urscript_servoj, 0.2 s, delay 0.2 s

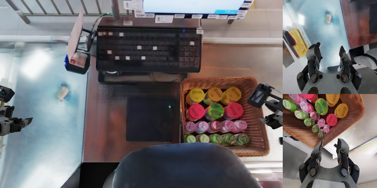R joints 118 -39 -114 -124 14 -29 55, 294 -391 258, 17 10 -98, 75 -66 6, 45. L joints -53 26 29 -122 4 -11 -83, 319 439 249, 40 -15 -90, -34 -94 0, 57. Camera 184 34 964, 27 -1 -96, -4 -100 0
servoj([2.0594, -0.6757, -1.9851, -2.1716, 0.2445, -0.5052, 0.9590]) # right
rq_move(159) # right
servoj([-0.9237, 0.4505, 0.5066, -2.1244, 0.0674, -0.1857, -1.4559]) # left
rq_move(134) # left

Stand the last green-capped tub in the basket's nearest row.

servoj([2.1916, -0.6764, -2.1539, -2.1450, 0.3577, -0.3593, 0.8135]) # right
rq_move(132) # left
